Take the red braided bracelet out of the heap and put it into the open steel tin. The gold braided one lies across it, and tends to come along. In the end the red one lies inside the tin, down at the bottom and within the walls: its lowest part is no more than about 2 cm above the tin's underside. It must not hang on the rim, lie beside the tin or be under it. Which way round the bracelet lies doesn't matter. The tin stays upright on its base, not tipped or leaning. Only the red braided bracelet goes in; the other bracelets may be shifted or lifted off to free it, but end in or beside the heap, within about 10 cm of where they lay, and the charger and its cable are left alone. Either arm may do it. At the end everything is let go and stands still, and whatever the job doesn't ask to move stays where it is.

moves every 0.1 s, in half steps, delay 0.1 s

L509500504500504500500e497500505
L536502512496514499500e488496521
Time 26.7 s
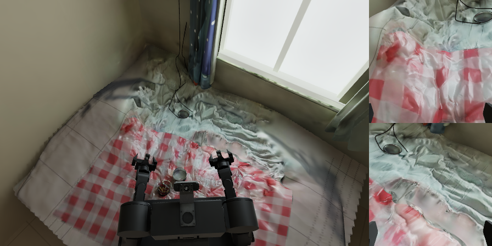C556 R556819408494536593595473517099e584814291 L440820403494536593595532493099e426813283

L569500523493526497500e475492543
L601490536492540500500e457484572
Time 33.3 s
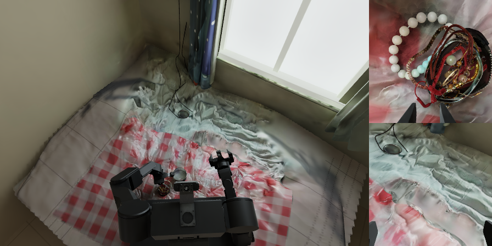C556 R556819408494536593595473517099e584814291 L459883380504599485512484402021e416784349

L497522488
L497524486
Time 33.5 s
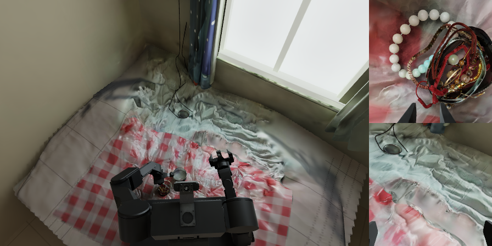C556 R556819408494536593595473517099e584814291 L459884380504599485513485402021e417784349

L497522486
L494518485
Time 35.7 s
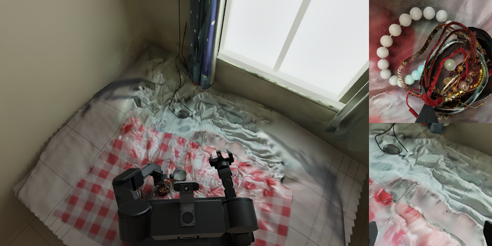C556 R556819408494536593595473517099e584814291 L459888378503599484513483402000e419786349

hold
L500498500515500494507
L500494498530498487500
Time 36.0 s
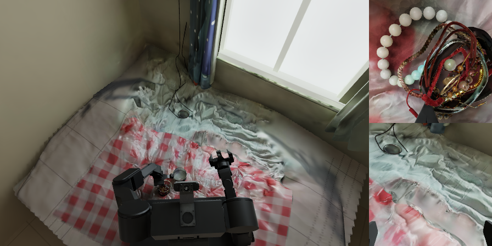C556 R556819408494536593595473517099e584814291 L459888379503599486513486402000e418786348

L498490482532500480500
L489492480530500481500
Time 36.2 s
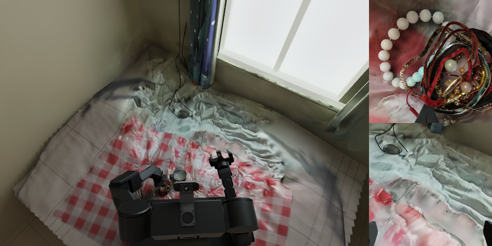C556 R556819408494536593595473517099e584814291 L459888379508600498513497401000e413786345

L498486492529496475500
L504486501529496473500
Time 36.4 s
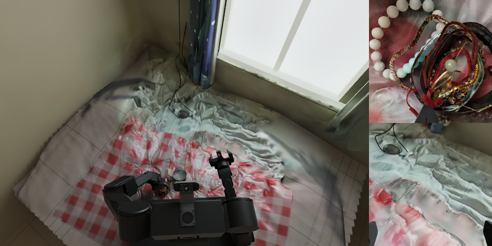C556 R556819408494536593595473517099e584814291 L458888377515598509514507401000e408787339

L499490502520496471500
L497494507511496467500
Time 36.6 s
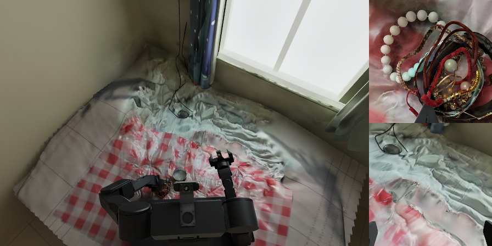C556 R556819408494536593595473517099e584814291 L460888377526595518516514402000e404787335

L492490518509496475500
L483488524505496487500
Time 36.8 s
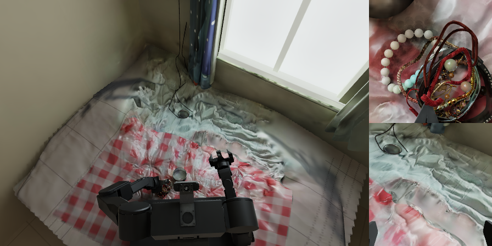C556 R556819408494536593595473517099e584814291 L462887377538590521517515403000e403787333

L483468522499498496500
L485448526497498505500
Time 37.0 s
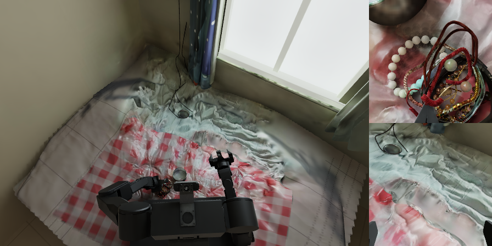C556 R556819408494536593595473517099e584814291 L462887377541589521518514403000e402787333

L502414543493502512500
L526384560487506515500
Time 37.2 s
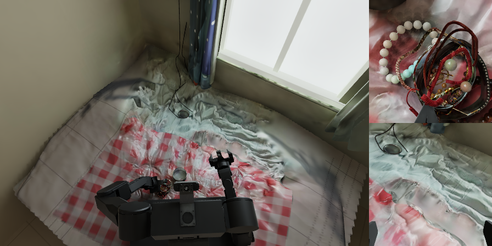C556 R556819408494536593595473517099e584814291 L459885375536592514518508402000e401785334

L530406567501506506500
L520448551509504496500
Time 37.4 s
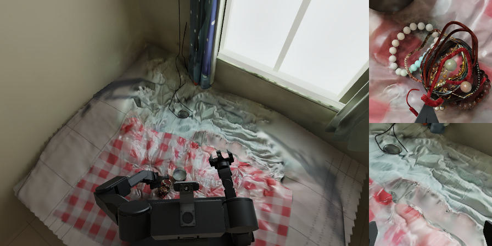C556 R556819408494536593595473517099e584814291 L461876379530595509516504401000e400782337

L507484513
L506490509
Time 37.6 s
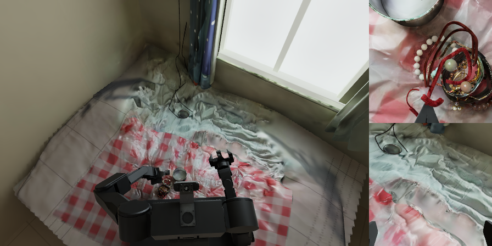C556 R556819408494536593595473517099e584814291 L462872383531594511516506401000e400780338

L505490511
L505490511
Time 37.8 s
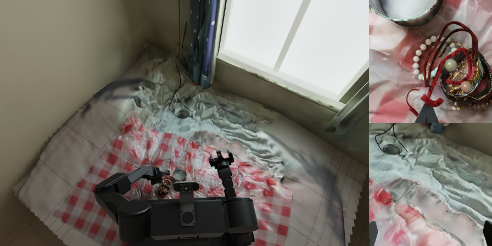C556 R556819408494536593595473517099e584814291 L462872383532594511515506401000e400780338

L504492509
L503494505
L503494505
L503494505
L503494503
L503496503
L503496503
L501496504
L503496503
hold
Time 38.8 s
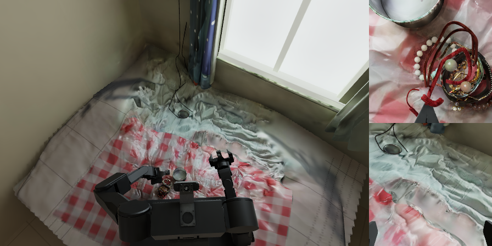C556 R556819408494536593595473517099e584814291 L462872383532594511515506401000e400780338

hold
hold
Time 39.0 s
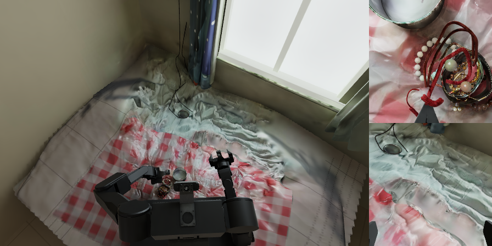C556 R556819408494536593595473517099e584814291 L462872383532594511515507401000e400780339

L526480516500500516500
L554460531499500533500
L592460544504504526500
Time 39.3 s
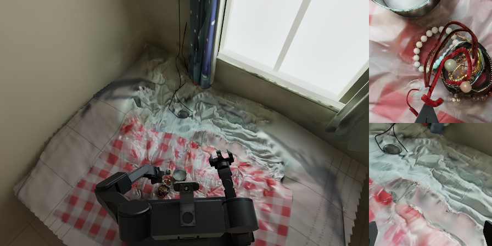C556 R556819408494536593595473517099e584814291 L462871384520598509516506402000e402780341

L593478540502504518500
L557502526498500519500
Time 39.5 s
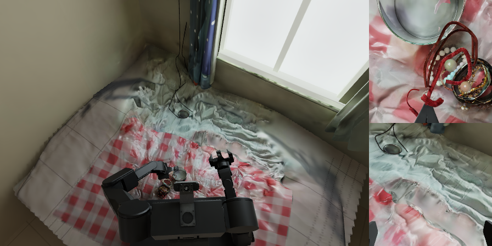C556 R556819408494536593595473517099e584814291 L473865389513599511514509401000e409781346

L511514514498498517500
L499516513497498515500
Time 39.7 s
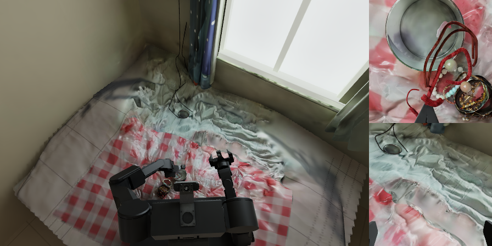C556 R556819408494536593595473517099e584814291 L481864391509599511512510401000e416783350

L497516515498496517500
L512512518499496515500
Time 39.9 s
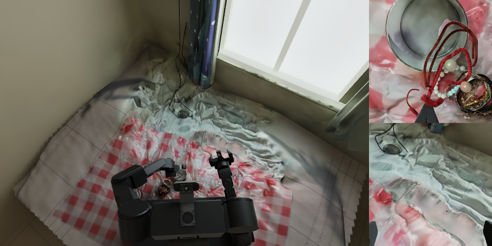C556 R556819408494536593595473517099e584814291 L480865392504599510512510401000e418783351

L521508512498500511500
L508510508498500511500
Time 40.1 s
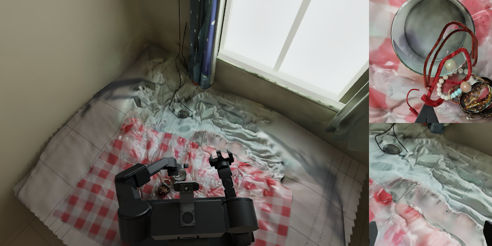C556 R556819408494536593595473517099e584814291 L483865394500599511512510401000e422783353

L494512510498496511500
L494512510498496511500
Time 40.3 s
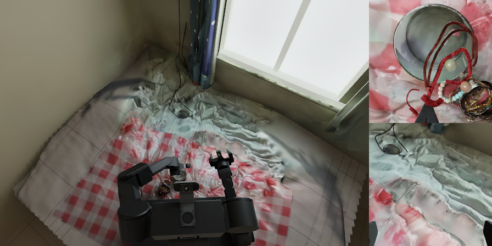C556 R556819408494536593595473517099e584814291 L485865395498599510511510401000e425784355

L498512509498498511500
L504510509498498509500
